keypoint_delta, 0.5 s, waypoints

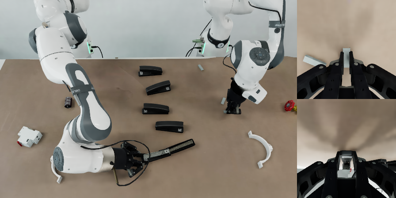R -5 876 334, 73 65 23, -31 0 95, 29. L 377 878 563, 0 100 0, 1 0 -100, 12. Camera 891, 1 81 58, 100 -2 0

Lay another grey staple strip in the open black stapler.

R500500500491500528509500472 L461425473496500512495501489
